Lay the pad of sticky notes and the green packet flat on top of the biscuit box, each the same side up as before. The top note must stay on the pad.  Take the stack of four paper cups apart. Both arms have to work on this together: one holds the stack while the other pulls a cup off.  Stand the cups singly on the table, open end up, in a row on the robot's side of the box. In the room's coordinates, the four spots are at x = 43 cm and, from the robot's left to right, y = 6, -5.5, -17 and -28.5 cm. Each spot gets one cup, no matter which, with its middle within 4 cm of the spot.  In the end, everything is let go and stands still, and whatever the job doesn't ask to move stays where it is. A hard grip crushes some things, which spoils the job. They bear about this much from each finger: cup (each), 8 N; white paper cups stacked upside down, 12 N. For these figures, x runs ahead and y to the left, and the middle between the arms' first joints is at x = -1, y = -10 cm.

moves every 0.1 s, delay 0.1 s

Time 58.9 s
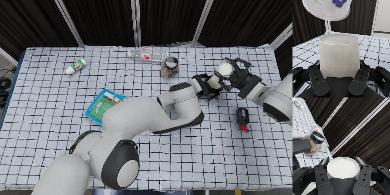C569 R572673352437521575545431557053e582573230 L585712349589521540541500409059e466636259

R500500499529491466500 L500501500500500500525e504497497
R499500500519494478500 L500500500500500500522e504497497
R499500500515495482500 L488491495501503503514
R500500500521493475500 L474487489500506507505
R500500500522493474500 L464486486499507508500
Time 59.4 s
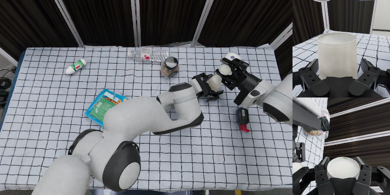C569 R572673352437521575498403525053e581572231 L583711348590524537538502408085e465632259

R500500499522493474500 L466487485499507508500
R500499500523493473500 L470490482500508508500
R500499500522493474500 L470490483500508509500
R499500499523492474500 L467486486499507509500
R499500499524492472500 L468485486499508510500
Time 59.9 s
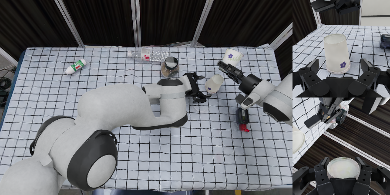C569 R572673352437521575449417480053e581572231 L566704340589538525524507403085e454609262

R500500500522493475500 L472487487499508509500
R500500500522493474500 L472485488498508509500
R500500500525492470500 L471484487499508510500
R500500500521493475500 L474484488499507509500
R490499491514496485500 L475483488499507509500
